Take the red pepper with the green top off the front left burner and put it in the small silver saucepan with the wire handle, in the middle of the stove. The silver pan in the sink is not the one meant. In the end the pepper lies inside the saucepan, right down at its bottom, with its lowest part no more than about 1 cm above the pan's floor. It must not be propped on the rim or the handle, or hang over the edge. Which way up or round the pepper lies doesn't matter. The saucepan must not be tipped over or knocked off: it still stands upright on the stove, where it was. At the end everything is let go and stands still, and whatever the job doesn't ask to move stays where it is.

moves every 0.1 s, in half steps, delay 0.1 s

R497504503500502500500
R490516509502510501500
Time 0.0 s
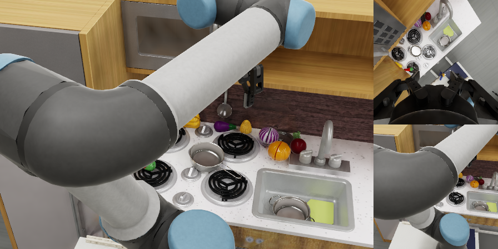C537 R525649467501600499557499418085

R479532520501520503500
R467554530502530505500
R453574540502542507500
R438592545503552510500
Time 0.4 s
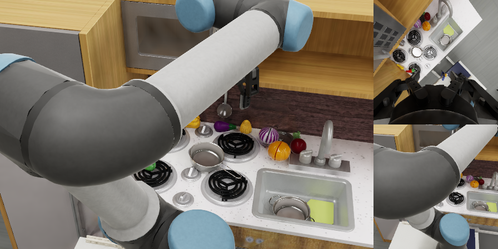C537 R523652469500600500551500414085

R425604544502558511500
R415612542502562511500
R409612536499564513500
R409608529499562513500
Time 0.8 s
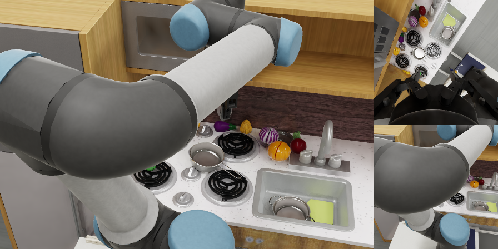C537 R515663474496600502530503405085

R415600521498556512500
R427584512498546510500
R442566506497534507500
R461544502498522506500
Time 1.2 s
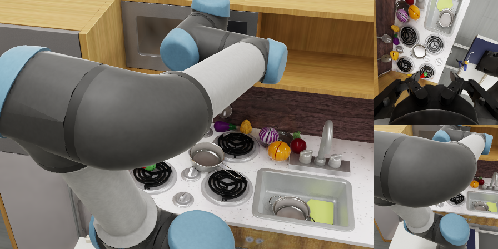C537 R505675478492600504505504400085

R475528499497514503500
R486518497497508503500
R493512497
R495510496
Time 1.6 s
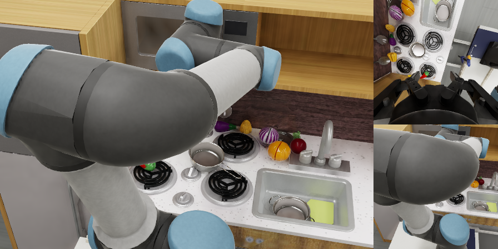C537 R502678478491600504499504400085

R497508497
R497506497
R497504497
hold
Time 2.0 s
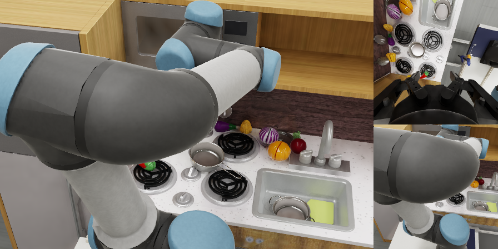C537 R502679478491600503498503400085

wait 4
R500502504
R495510513503506499500
R488524525502514501500
R479542539504526501500
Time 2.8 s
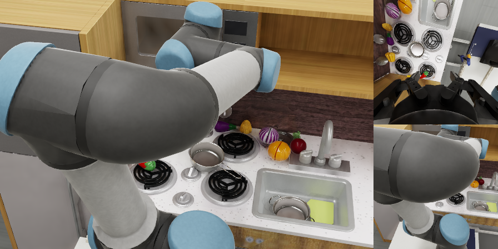C537 R501679478491600503498503400085

R467558552503536503500
R457576563503546503500
R444588568504552506500
R433600568503558508500
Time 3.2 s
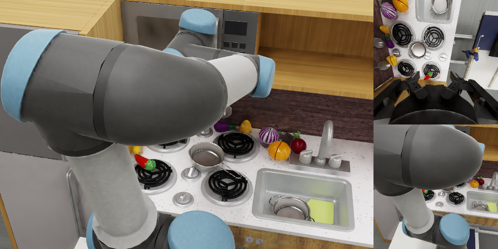C537 R498686484490599505484504401085

R423606567503562510500
R415610559502564511500
R412610550502564511500
R410606540502560511500
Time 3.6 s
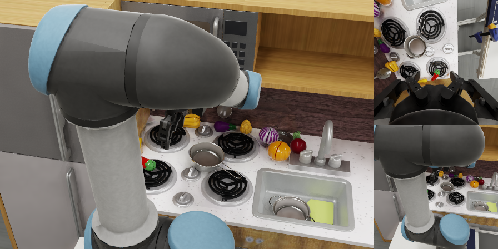C537 R489698492488599509460504408085

R414598529502556511500
R423586522500548511500
R435572513500540511500
R451552509501530509500
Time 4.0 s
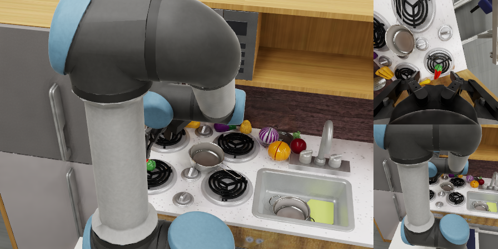C537 R479710496486598513440502420085

R468534505500520506500
R481520504501512503500
R491510501
R496506500
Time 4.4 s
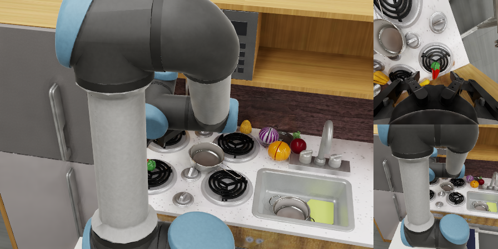C537 R474715496485598514432500427085

hold
hold
hold
hold
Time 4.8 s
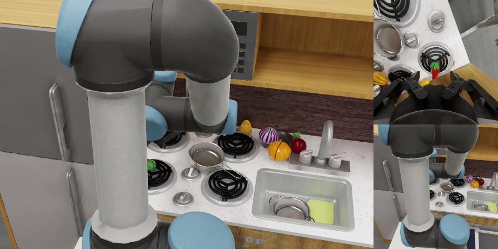C537 R474715496485598515431500427085

hold
hold
R499510504499498502477
R496522505499498502477
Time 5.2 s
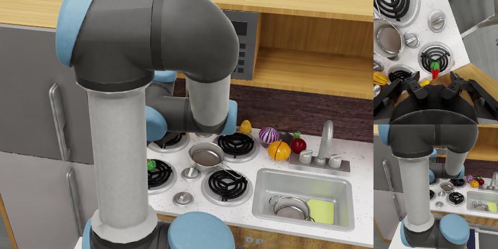C537 R474715496485598515431501427085

R496524505500498500477
R495530507
R495534507500500500475
R495536507500500500489
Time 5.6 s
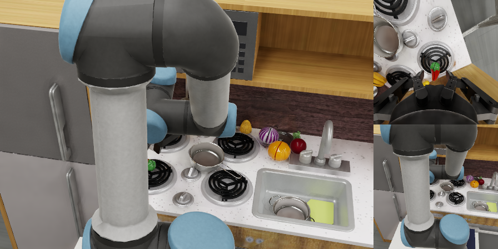C537 R473718497485598514432500427062

R496534505500500500490
R496530505500500500490
R497524503500500500495
R497516503500500500460
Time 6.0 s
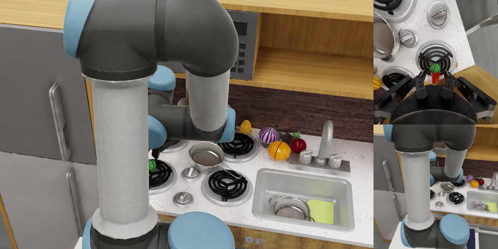C537 R473722498485598515432500427052

R497510501500500500460
R497506501500500500460
hold
R500502500500500500460
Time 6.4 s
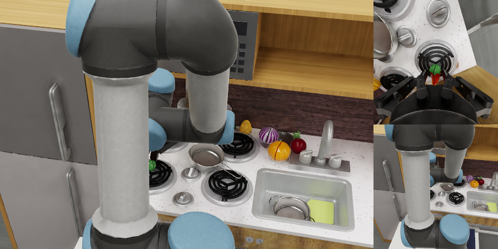C537 R473724498485598515432500427036

R500500500500500500471
R501500498500500500472
R501500498500500500472
hold
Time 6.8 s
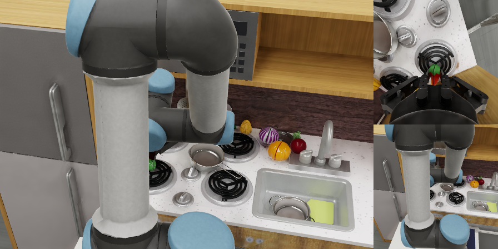C537 R473724498485598515432501427028

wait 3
R501488498
R501476498
R501464498
R500462500
R505456504
R509454505
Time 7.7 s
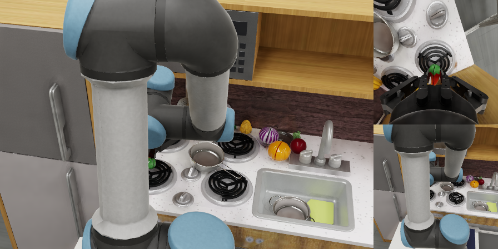C537 R472721497485598514432500427028

R514450508
R516452508
R513460509
R510472508
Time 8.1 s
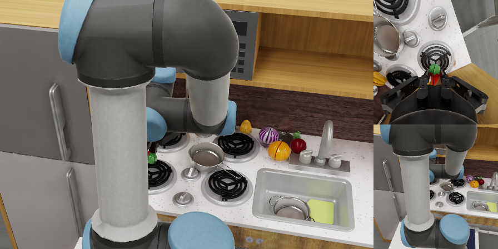C537 R474717497485598514432500427028

R506480507
R504486506
R502490505
R502490505
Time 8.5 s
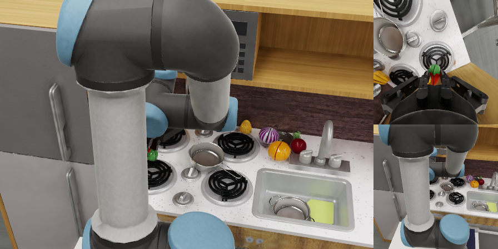C537 R474715498485598514432500427028

R502492505
R500494504
R501496503
hold
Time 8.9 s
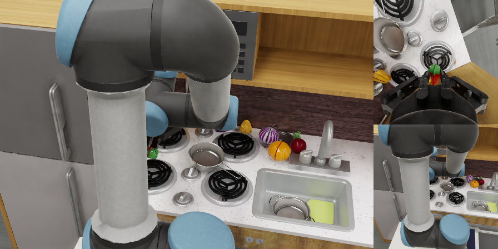C537 R474714498485598515432500427028

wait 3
R518504505501510503490
R563506516507532505490
R627506527515562510490
R687506531525590514490
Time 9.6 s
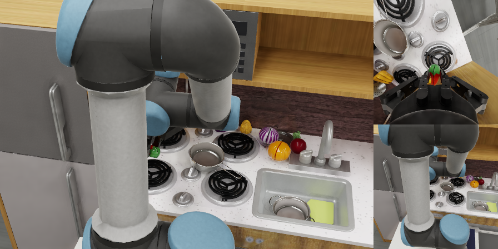C537 R477713499485597517428501430028

R727502523531610519490
R732498510534610517490
R694494497528594515490
R636494492520564510490
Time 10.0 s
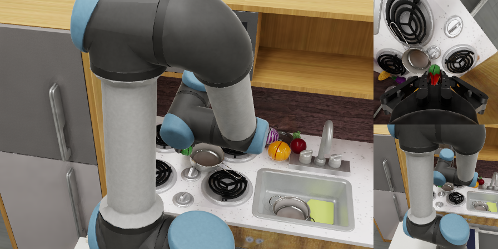C537 R502714503489594533407501464028

R581496490513540505490
R541498492507520503490
R519500495504510501490
R508502497
